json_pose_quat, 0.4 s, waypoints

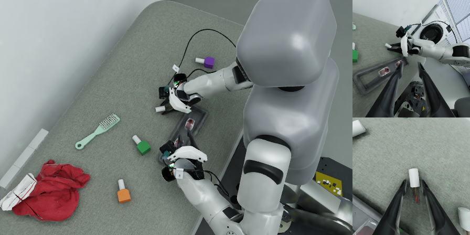R 355 -65 17, 62 28 -74, 53 -84 12, 26. L 223 69 168, 49 -85 -19, -60 -48 64, 26. Camera 31 538 1131, 21 -46 -86, -91 -42 0
{"right": {"position": [0.355, -0.065, 0.017], "rotation": [0.044, -0.888, -0.280, -0.361], "gripper": 0.026}, "left": {"position": [0.223, 0.069, 0.168], "rotation": [0.493, 0.759, -0.131, 0.405], "gripper": 0.026}}

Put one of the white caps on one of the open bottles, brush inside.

{"right": {"position": [0.356, -0.065, 0.017], "rotation": [0.047, -0.889, -0.280, -0.360], "gripper": 0.000}, "left": {"rotation": [0.493, 0.758, -0.131, 0.406]}}
